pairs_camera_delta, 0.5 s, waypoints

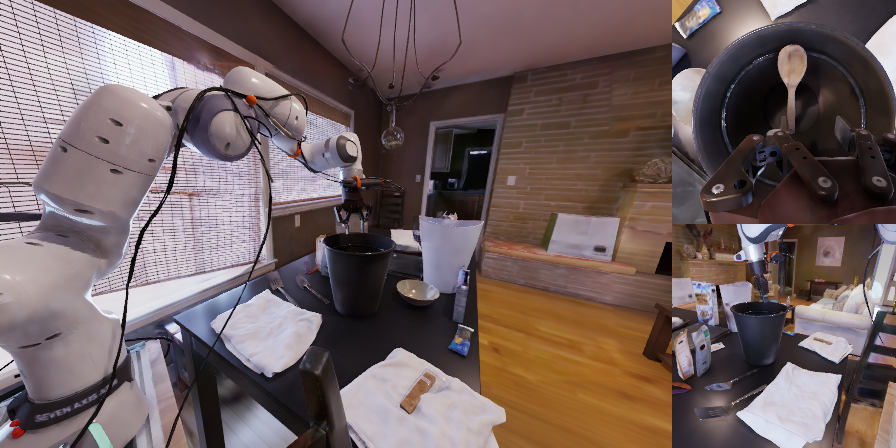R 71 26 779, 9 100 1, -97 9 -23, 55. Camera 510, 1 -98 -22

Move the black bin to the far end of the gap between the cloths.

position x=-137 y=+4 z=+20 rotation rx=+15.1 ry=+14.8 rz=-14.8 grip=+1
